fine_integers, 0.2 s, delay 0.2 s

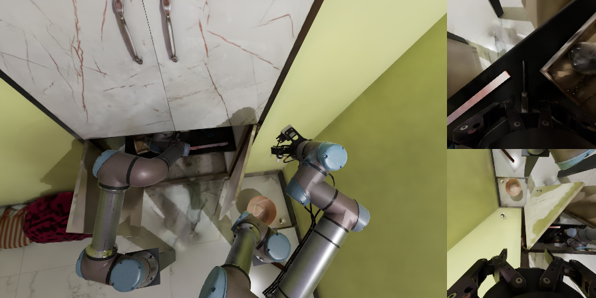R 380 -366 613, 49 1 -87, -2 100 0, 87. L 750 133 30, 14 -10 -98, 57 82 -1, 52. Camera 75 6 1399, 38 -14 -92, -16 -98 9
37967,-36562,61307,-298,26284,22,8734,74970,13308,2988,8865,28373,-866,5165

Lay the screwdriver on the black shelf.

37967,-36564,61309,-295,26284,22,8748,74938,13218,5530,8864,28371,-867,8735
